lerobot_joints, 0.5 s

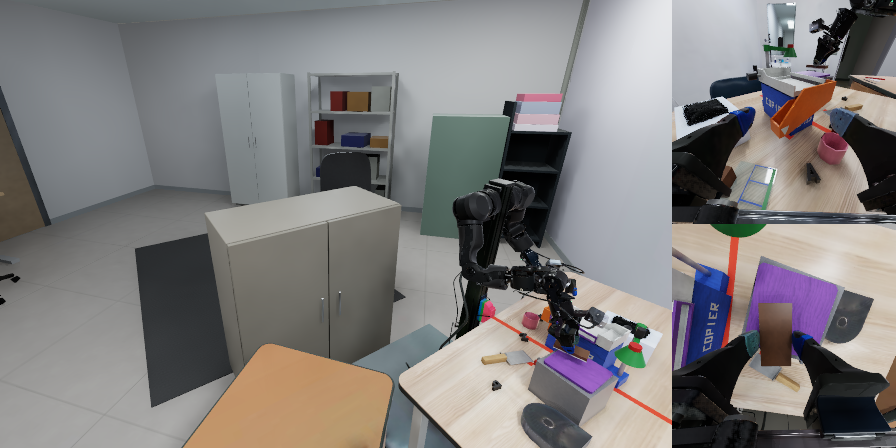R joints 32 23 -23 82 28 -7 -78, 389 -156 167, 43 8 -90, 18 -98 0, 40. L joints 9 -31 13 47 11 -34 -78, 230 168 135, 70 -70 12, -70 -71 1, 95. Camera 590 -1112 843, -76 52 -39, 56 83 0
{"right_j1.pos": 31.7, "right_j2.pos": 22.6, "right_j3.pos": -22.5, "right_j4.pos": 82.2, "right_j5.pos": 28.3, "right_j6.pos": -6.8, "right_j7.pos": -77.7, "right_grip.pos": 42, "left_j1.pos": 8.6, "left_j2.pos": -30.7, "left_j3.pos": 13.0, "left_j4.pos": 47.5, "left_j5.pos": 11.2, "left_j6.pos": -34.0, "left_j7.pos": -77.6, "left_grip.pos": 100}

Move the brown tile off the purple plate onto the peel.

{"right_j1.pos": 16.9, "right_j2.pos": 31.0, "right_j3.pos": -25.2, "right_j4.pos": 102.8, "right_j5.pos": 31.0, "right_j6.pos": -16.0, "right_j7.pos": -77.9, "right_grip.pos": 35, "left_j1.pos": 8.6, "left_j2.pos": -30.7, "left_j3.pos": 13.0, "left_j4.pos": 47.5, "left_j5.pos": 11.2, "left_j6.pos": -34.0, "left_j7.pos": -77.6, "left_grip.pos": 100}
